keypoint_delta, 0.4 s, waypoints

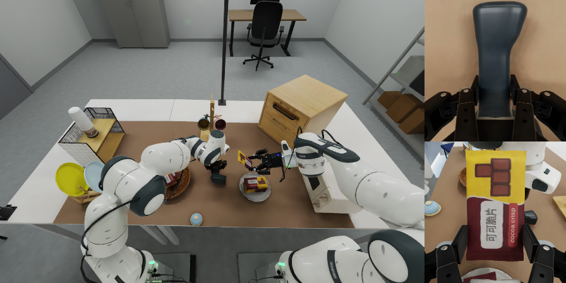R 189 755 495, -91 40 12, 13 0 99, 66. L 10 953 572, -2 100 -1, 100 2 6, 42. Camera 964, -1 76 65, 100 1 0

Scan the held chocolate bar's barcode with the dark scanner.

R500500500505500539495500461 L497480502468499493548502498
